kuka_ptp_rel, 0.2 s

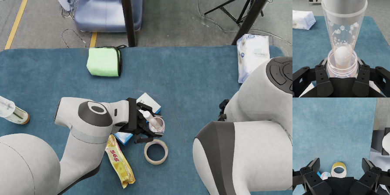R joints 0 -40 1 -153 -1 112 45, 330 -251 308, -2 -3 -100, -100 -1 2, 85. L joints -30 4 6 -144 -89 130 95, 402 -77 171, 0 -83 -56, -100 1 0, 51. Camera 207 -53 880, 39 2 -92, -2 -100 -3

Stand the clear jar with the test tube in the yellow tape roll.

L: PTP_REL {A1 -0.48, A2 -2.34, A3 -0.88, A4 -3.18, A5 -1.72, A6 0.88, A7 1.05}
L: GRIP(10.9)
